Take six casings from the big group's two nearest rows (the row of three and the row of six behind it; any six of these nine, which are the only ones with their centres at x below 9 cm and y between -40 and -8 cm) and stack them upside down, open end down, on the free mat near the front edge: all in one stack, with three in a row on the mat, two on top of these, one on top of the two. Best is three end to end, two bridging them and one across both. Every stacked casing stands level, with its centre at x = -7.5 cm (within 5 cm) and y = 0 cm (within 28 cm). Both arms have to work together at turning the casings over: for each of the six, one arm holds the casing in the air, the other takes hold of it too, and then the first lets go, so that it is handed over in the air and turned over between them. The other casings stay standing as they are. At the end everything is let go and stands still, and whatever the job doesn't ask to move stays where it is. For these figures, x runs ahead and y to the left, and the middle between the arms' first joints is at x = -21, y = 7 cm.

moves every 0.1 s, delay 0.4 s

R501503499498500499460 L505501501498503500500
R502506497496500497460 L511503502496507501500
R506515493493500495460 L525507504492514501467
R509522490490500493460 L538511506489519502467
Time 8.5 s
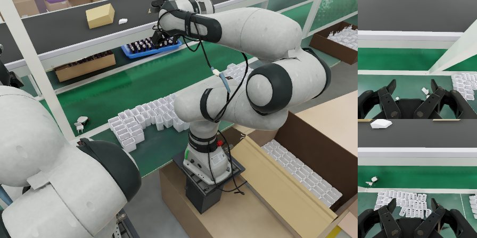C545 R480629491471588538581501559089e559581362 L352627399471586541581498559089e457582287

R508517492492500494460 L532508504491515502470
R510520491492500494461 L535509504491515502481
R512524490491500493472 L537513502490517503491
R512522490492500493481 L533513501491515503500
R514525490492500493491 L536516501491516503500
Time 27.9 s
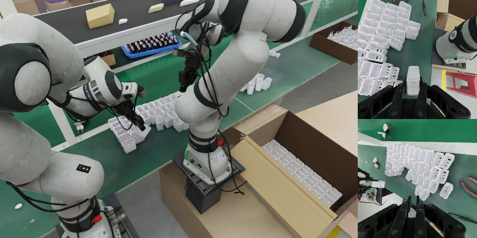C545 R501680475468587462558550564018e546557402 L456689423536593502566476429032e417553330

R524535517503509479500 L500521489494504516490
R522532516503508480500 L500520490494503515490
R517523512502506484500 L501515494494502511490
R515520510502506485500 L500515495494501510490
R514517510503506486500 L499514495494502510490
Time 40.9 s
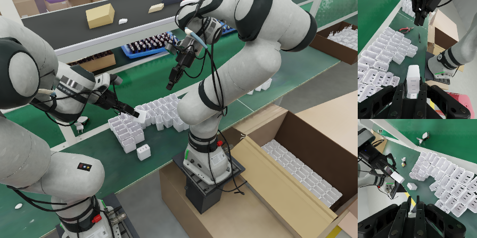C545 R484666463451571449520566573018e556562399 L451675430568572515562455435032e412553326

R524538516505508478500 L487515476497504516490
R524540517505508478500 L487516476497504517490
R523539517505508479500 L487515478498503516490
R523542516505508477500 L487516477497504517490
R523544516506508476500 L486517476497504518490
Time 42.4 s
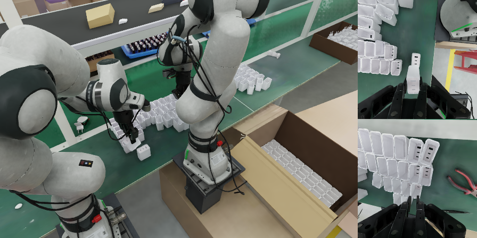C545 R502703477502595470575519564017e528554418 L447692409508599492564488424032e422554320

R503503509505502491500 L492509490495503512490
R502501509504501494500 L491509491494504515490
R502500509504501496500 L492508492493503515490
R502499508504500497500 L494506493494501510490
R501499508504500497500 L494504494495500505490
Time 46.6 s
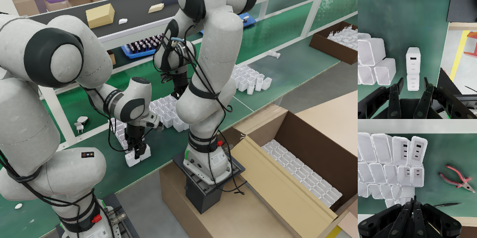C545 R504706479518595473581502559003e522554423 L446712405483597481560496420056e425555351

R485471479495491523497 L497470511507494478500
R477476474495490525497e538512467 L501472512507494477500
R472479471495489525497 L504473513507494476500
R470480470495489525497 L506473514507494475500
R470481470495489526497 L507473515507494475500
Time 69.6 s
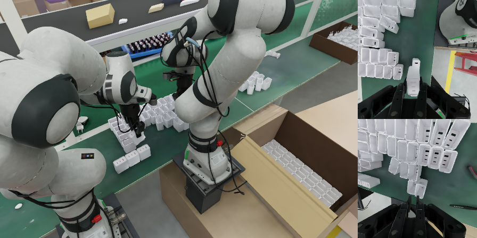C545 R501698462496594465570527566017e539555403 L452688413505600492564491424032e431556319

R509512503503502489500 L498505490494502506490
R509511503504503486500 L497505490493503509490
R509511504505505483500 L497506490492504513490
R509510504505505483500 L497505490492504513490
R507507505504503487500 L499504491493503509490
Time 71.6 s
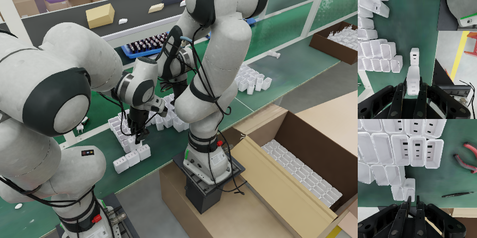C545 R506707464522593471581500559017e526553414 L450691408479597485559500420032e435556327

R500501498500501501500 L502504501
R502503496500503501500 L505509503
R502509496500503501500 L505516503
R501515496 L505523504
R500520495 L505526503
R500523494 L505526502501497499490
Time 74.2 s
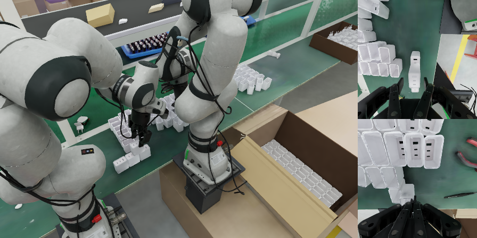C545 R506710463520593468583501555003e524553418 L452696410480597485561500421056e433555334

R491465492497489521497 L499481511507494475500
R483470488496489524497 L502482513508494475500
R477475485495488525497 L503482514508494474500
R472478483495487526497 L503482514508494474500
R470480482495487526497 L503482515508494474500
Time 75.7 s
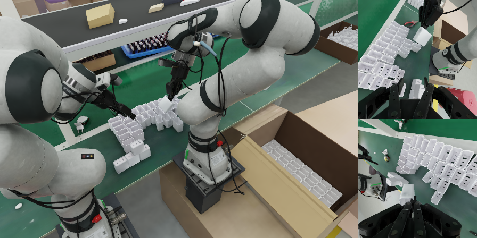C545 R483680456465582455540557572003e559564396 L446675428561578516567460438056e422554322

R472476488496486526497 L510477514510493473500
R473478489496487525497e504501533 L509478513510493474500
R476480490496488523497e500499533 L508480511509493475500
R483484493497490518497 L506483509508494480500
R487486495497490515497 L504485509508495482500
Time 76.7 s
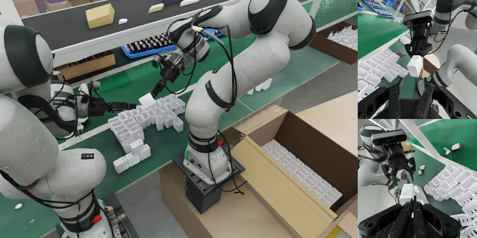C545 R462669447440549436485571568003e567567415 L450667434588531536548435441056e413553336

R496491498498493512497 L499488507506497493500
R496490498497491516497 L499488507505498495500
R497491498497491516497 L499487507505498496500
R498492500498493511497 L499487508505498497500
R500493501499495506497e491497510 L499487508505498497500
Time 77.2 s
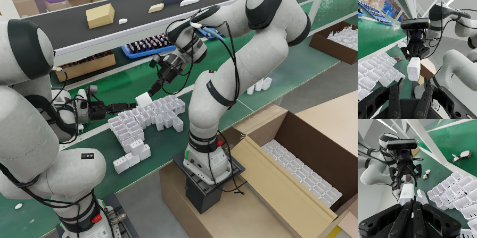C545 R459668446439541432473570566003e566568422 L451666434589521540543432441056e412553341

R502493501500497504497 L499490506504498497500
R503493501500497503497 L499493505503499498500
R503494501500498503497 L500496503
R502495501 L500498502
R502497501
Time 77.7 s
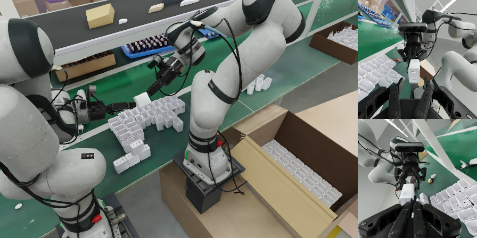C545 R457667445439531428462568562003e566569429 L451665435589518542542432440056e411553342

hold
hold
hold
hold
L507501503
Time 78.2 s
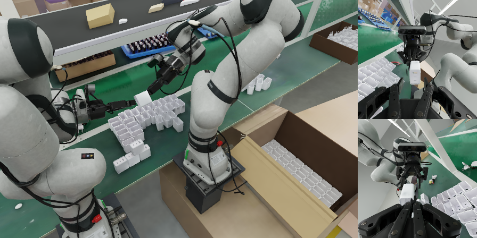C545 R458665445439530426459567561003e564568429 L450663436589515543541433438056e411553342

L513500506
L520500510
L525501512
L522503511
L517505509
L510506506499500503500
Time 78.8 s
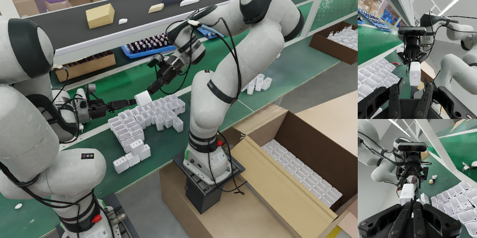C545 R458665445439530426458567561003e564568429 L451662437589515544541433439056e411553342

L505507504499500503500
L502507502498500503460
L500507500498500503460
L499507500499500503460
L499506499499500503460
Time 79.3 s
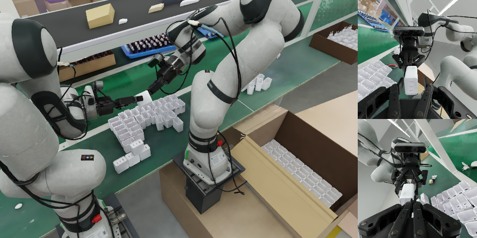C545 R458665445439530426459567561003e564568429 L458661440589513543539433438056e412553343

R499501500 L500505498499500502467
R499501500e497498500 L500505498499500502467
R500501501501500500515e496498500 L500505498499500502467
R501501502501500500515 L500505498
R508501507501500500513 L500505498
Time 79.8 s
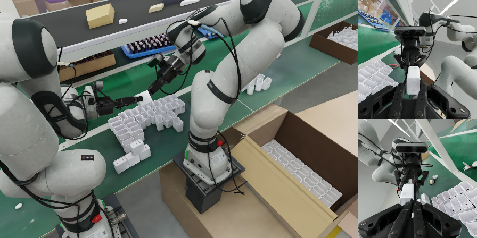C545 R458665445439529426458567561003e564568429 L458661441589513543540433438032e412553344

R516501512 L500504498
R525500518 L501504498
R533500523 L501503498
R537501522502500493500 L501502496498503506490
R537502519503502488500 L499502496497504511490
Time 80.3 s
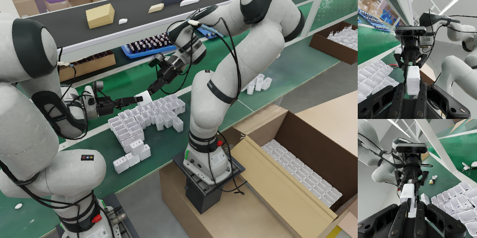C545 R459665445439529426458567561018e564568429 L457662441589514543540433438032e412553344

R533501511503504481500 L496501493496507517490
R529499505503506475500 L493498492494508520490
R526498498503507472500 L490497489494508522490
R524498493504508471500 L488498487494508523490
R522499492504510471500 L487500483494508523490
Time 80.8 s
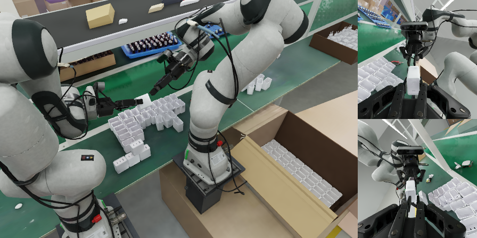C545 R467664453436533430464567565018e564567423 L457665439589521541544435439032e413553342

R521500493505511472500 L486502480493508524490
R520506495506512472500 L485505478493507524490
R520511497507513473500 L485506476493507524490
R520518500507513472500 L485508473493507524490
R521523502507513472500 L485510470493506524490
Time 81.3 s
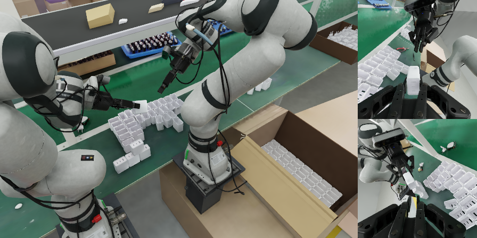C545 R476663454444555438493572569018e561564405 L453668435582549528555445437032e416553330

R522529504508513472500 L484511469493506524490
R522534506508512472500 L484511468494506524490
R524539507508512472500 L483511467494506524490
R525543509507512472500 L483511467494506524490
R525547511507512473500 L482511468494505524490
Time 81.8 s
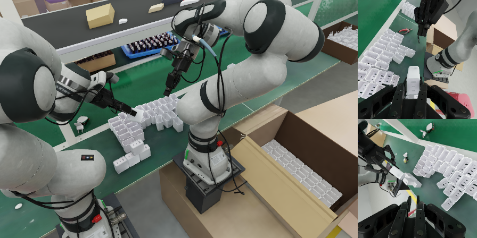C545 R482666453456573447522566572018e560566391 L449671428568572516561456434032e420554320

R524550512506511474500 L482511470494505523490
R521542511505509478500 L484508475495503518490
R520542511505508478500 L484508475495503518490
R519541513505508477500 L484508474494504518490
R517537512505507479500 L485507476494503516490
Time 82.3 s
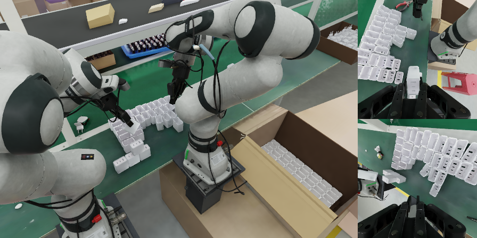C545 R489681454476588459554547570018e553563389 L445676416542591503565472429032e426557310

R516534511504506480500 L487506476494503516490
R514530510504506481500 L487506477494503515490e519510486
R512526510504506482500 L487505478494503515490e518510488
R509522510504505484500 L487504480494502513490
R507515509504503488500 L488502485495500509490
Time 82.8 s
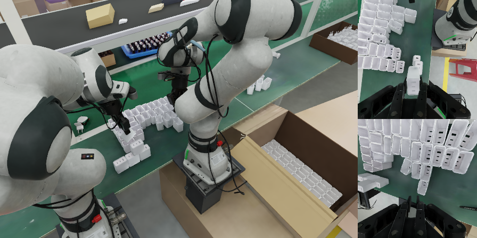C545 R494695456494593464570530565018e543557398 L442680410521598497565484426032e430560304

R505510510504503488500 L489502485495500510490
R504507511505503487500 L489503485495501511490
R503506512505504486500 L490504484494502513490
R502507512505504485500 L490503485494502513490
R501505512505502488500 L491501488495501510490
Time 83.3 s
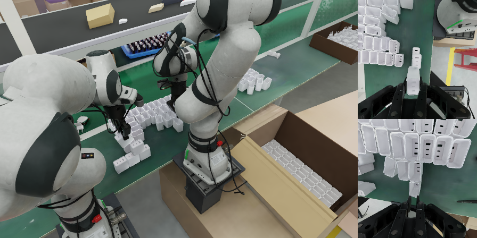C545 R497704457506594466578517560017e533554407 L441682405508599493563490423032e434562302

R500504511504501492500 L491500490494502514490
R499502511504500495500 L491500491493503518490
R499500510503499496500 L493499492493502515490
R499499510503499497500 L496498495494501510490
R499499510503499497500 L496497496495499505490
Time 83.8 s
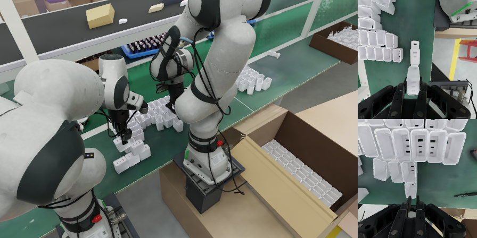C545 R499706457516593467582506556017e528553411 L440684402495599490561495421032e436563301

R499500508503499497500 L495497496495498503490
R499500505 L495497496495498502490
R500501502 L495497496495498502490
L497498498497498501490
L499499499e505500503
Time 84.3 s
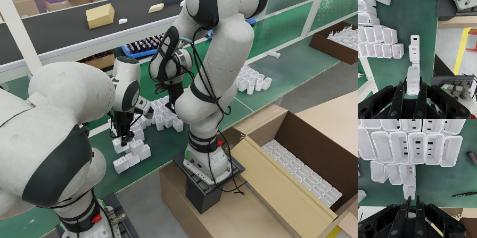C545 R499706458519593469583502556017e526553413 L439685400481597489557502418032e439563302

hold
hold
hold
hold
hold
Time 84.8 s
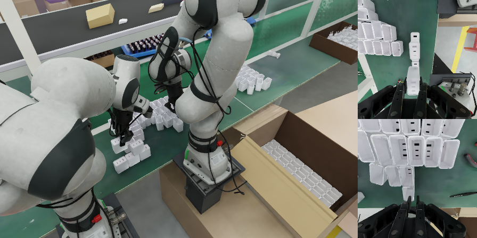C545 R499707459521593470582500557017e526553413 L438684400479597485559500419032e439563304

R500501499 L503500500
R499503499500501501500 L506500501
R499509499 L506506502
R499515498 L507512502
R500520497 L505524502
R500523495 L505535503
R500521494 L505539504
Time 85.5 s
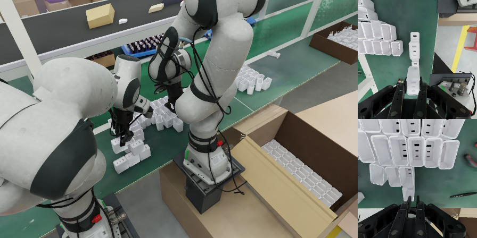C545 R499707460521593471582500557017e526553413 L438684400479596485559500419032e440563304

R499519494 L505541504
R499514495 L505535504
R498510495 L504530503
R497506496 L502522503
R496503496 L500517502
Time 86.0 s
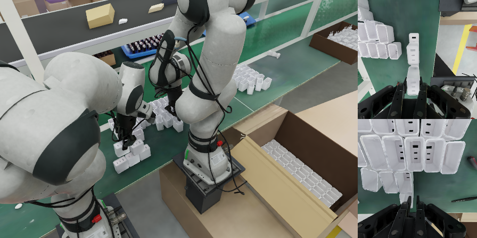C545 R499713460521594472582499557017e520553420 L439692400477596485558501419032e441561311

R496502496498502502500 L498511502
R496501496498502502500 L497508503
R496500497498502502482 L496506503
R496499497499501501482 L496505503
R499492497499500501485 L496504503
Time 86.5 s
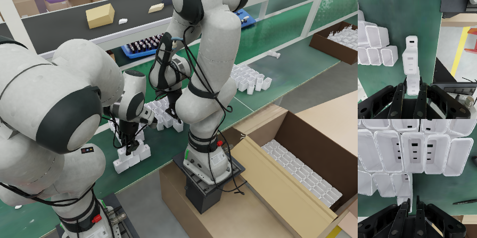C545 R499716460522593472582498557017e517554423 L441700400480596483560498420032e440558321

R501486496499499501495 L496504503
R502473495 L496503502502501500524
R503460494 L497502500501501500524
R503449496 L498495500501501500524
R504442498 L499488500500501500516
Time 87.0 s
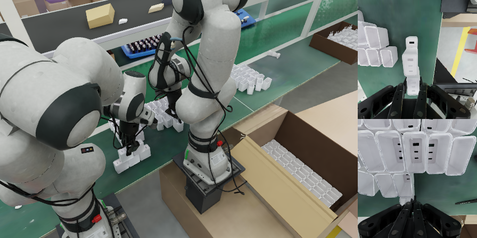C545 R499716459521593471583499556003e517554423 L441701400480597483559498420032e440557322

R506453499 L500487500500501500506
R507456499502499502497 L500477499
R508458499501498503497 L501467498
R505460498500495508497 L502461500500500496500
R502462498499492514497 L503458503502498491500
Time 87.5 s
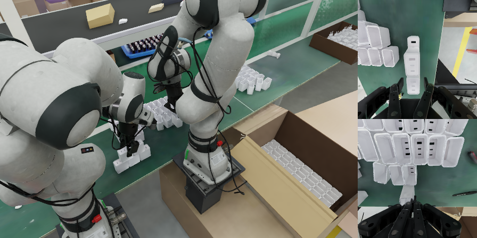C545 R497706458520593468583501556003e526553414 L440701401480597485559500419056e440557322

R496467496498491519497 L505463508504496484500
R491472493497490522497 L507468511505495479500
R485476489496490523497 L508474513505494476500
R482480486496489523497 L509479513505494474500
R479482485495489523497 L511481514505494473500
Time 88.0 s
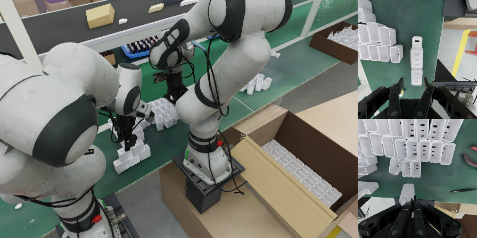C545 R496692458512594468580510560003e541556399 L439692403483598486561499421056e439559314

R478483484495489523497 L512482516506494473500e488498498
R477483484495489523497 L513482518507494473500e487497501
R477483485496488524497 L513483520507494473500
R477482485496488524497 L512483521507494473500
R477482486495488524497 L512483522507494473500
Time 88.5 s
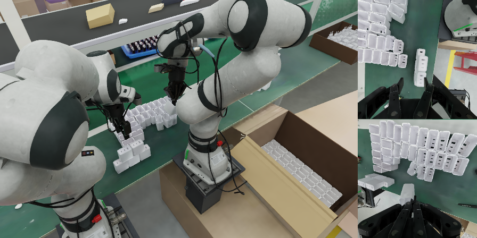C545 R490685457492593465568531566003e551561393 L439685410509599492567489427056e436559310

R477481486495489524497 L512483523507494473500
R477481487495488524497 L513482524507494472500
R478480488496488523497 L515480525507494472500
R478479490496488523497 L517478525507494472500
R478478490495488523497e511504519 L518476526508494471500
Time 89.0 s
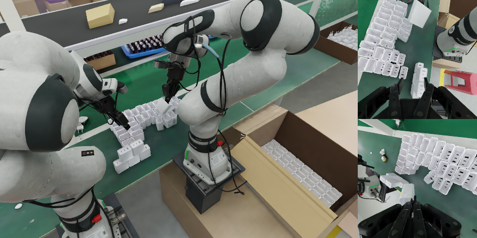C545 R481680454468584456544554572003e559564395 L441679418541591505569472433056e430557313

R478478491495488524497e509503523 L518475526508494471500
R479479492495488524497 L518475525509494471500
R481481493496488523497 L518475525509494472500
R482482493496488522497 L518475524509494473500
R484484494496489520497 L517476522509494475500
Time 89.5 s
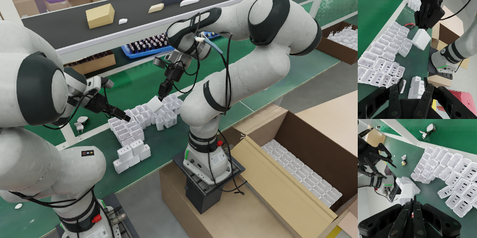C545 R471676450452570447517567572003e565566402 L442675425565574518566457438056e424555320

R488486495497490516497 L515478520508495479500
R490488496497491514497 L513480517508496482500
R492488497498492512497 L511481515507496484500
R493489497498493512497 L510481514507497485500
R494489497498493511497 L509481513507497486500
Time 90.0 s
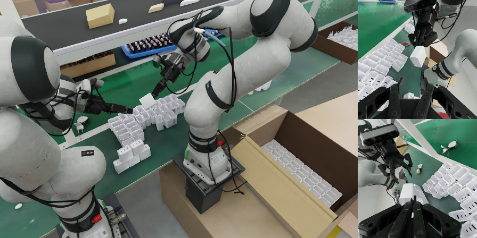C545 R463670447441552438489571569003e567568412 L446670431581550529557443441056e419553328

R496490498498494509497e492497516 L508483512507497488500
R496490498497492513497e491498524 L508483512508495484500
R496490498497490517497 L508482511509493479500
R498493499497492514497 L506485509508494483500
R500494500498494509497 L503489508507496488500
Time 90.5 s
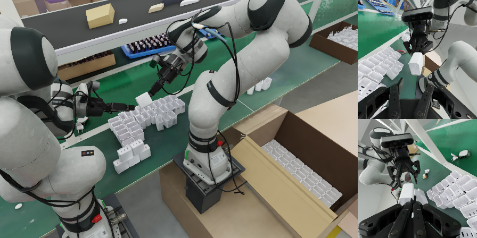C545 R459668446439543433476570567003e568568420 L448668433586537535551437441056e416553334

R502494500499496505497 L501489509506497493500
R503493499500497503497 L501487509506498495500
R503493499500497503497 L501485510506498496500
R503493499500497502497 L501485510505498497500
R502495500 L500488508504499498500
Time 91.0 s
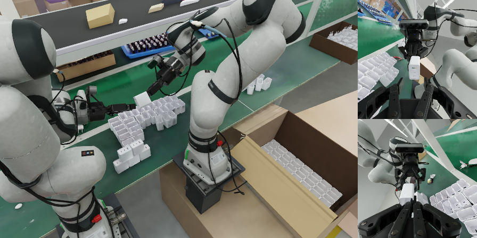C545 R457667445438532428462568563003e566569429 L450667434589521540543432441056e413553341

R501497500 L501492505503500499500
L501495503
L502498501
hold
hold
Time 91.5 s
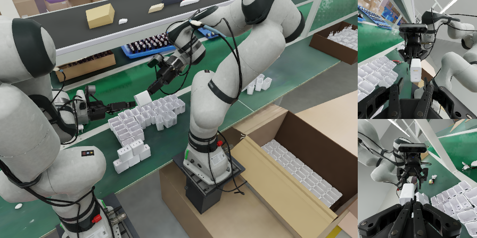C545 R458665445439530426458567561003e566569430 L450664436589517543542433439056e412553342

hold
hold
hold
hold
hold
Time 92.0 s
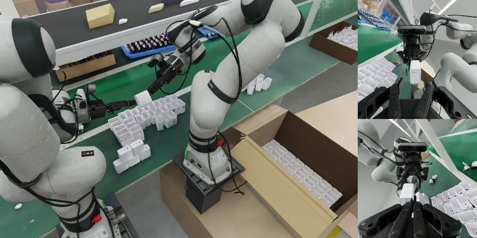C545 R458665445440530426458567561003e565569430 L451663436589516543541433438056e412553342

hold
L505500503
L511499506
L518498510
L523499513
L520501512
L516502510
L508504507
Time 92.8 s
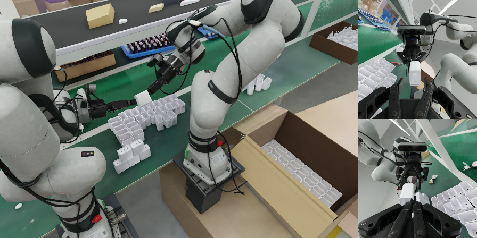C545 R458665445440530426458567561003e565569430 L452662437589515543541433438056e412553342

L503505505
L500505504498499501460
L499505503497499501460
L498506502497499501460
L498505500498500501460
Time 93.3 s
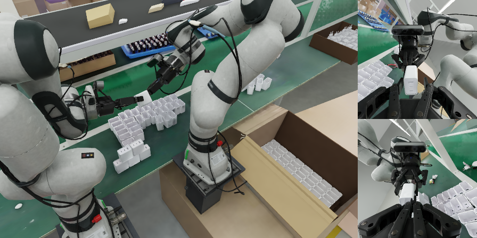C545 R458665445440530426458567561003e565569430 L458661440589514542540434437056e414553343

L501502498499501500467
L501502498499501500468
R501500501500501500515 L501502498499501500468
R502500502500501500515 L501502498
R509500507500501500513e498498497 L501502498
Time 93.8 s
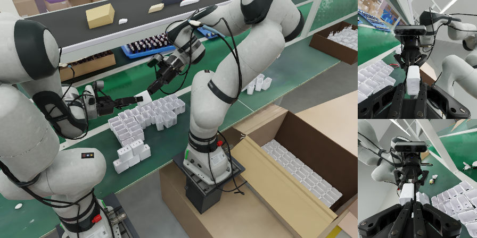C545 R458665445440530426458567561003e565569430 L457662441589515544542434438032e414553343

R515500511e498498497 L500502499
R525499517
R535499521 L498500500
R543500525 L497501499498502505490
R547500526500497501500 L496501498497504510490
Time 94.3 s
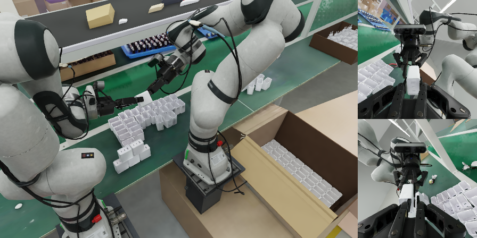C545 R458665445439530426458567562018e565569429 L458662440589515543542434438032e414553343

R547501525501496501500 L495501496496506517490
R545501522501496501500 L494499493495507521490
R539502518501495501500 L492498489495508523490
R534502514501495500500e507506506 L491498485495508524490
R526503509501495500500e506506506 L490500482495508524490
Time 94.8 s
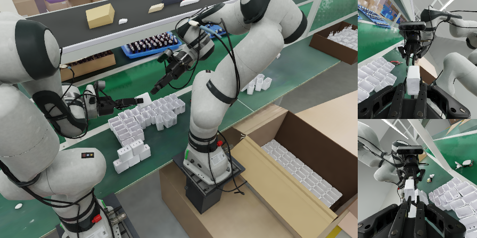C545 R469664455437529428461568562018e565568428 L457664440589521540543434439032e414553342

R520503505501495500500 L490502480495507524490
R514502500501494501500 L490504478495507524490
R510502498501494501500 L490505476495508524490
R508503497501495501500 L491506474495508524490
R508503496501495501500 L491506473496508524490
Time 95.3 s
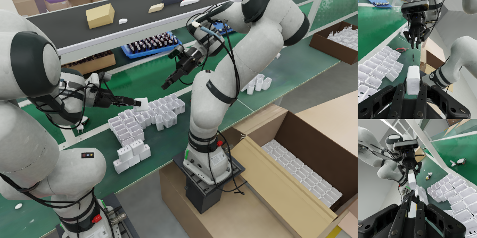C545 R479664462436529429462568563018e566569428 L455666437584547529553442438032e418553332

R508503496501495501500 L492507472496508524490
R508503496501495501500 L491508470495508524490
R506502498501496501500 L490509469495507524490
R504500499 L489509468495507525490
R502499500 L489510468495507525490
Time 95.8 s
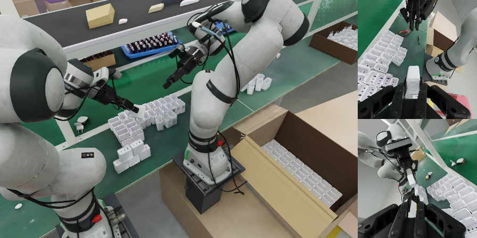C545 R480664463437530428461568562017e566569429 L452669429566574514563456435032e424555320

L489510468495508525490
L488509468495508524490
L488509468494508523490
L490506474495506516490
L490505475495506515490
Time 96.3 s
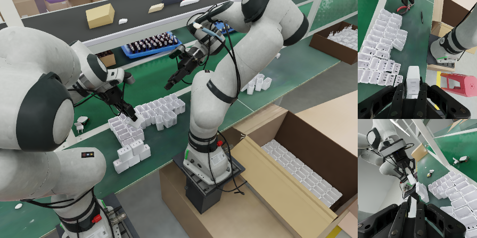C545 R482664463440531426459567562017e567570430 L450672420540592502567472431032e430557312

L490504477495506515490
L491504477495505515490
L494502482496504511490
L494501484496504510490
L494500485495504511490
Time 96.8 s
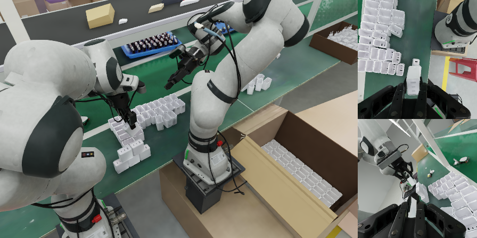C545 R482664463440530426458567562017e568570430 L448675413516599495566485426032e434560307

L494501485495505512490
L496500487495504512490
L496500488494506515490
L495500489493507518490
L496500491493505514490
